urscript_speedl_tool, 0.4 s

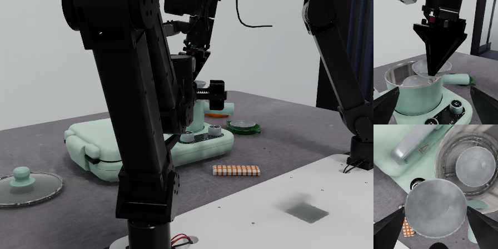R 12 160 967, -17 98 2, 14 0 99, 78. L 2 169 872, 12 1 99, 99 0 -12, 88. Camera 361, 0 27 96, 100 0 0

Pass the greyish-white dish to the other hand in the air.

speedl(in_tool([-0.005, -0.029, -0.002, 0.01, 0.00, -0.05]), a=5) # right
rq_move(66) # right
speedl(in_tool([0.000, 0.000, 0.000, 0.00, 0.00, 0.00]), a=5) # left
rq_move(0) # left
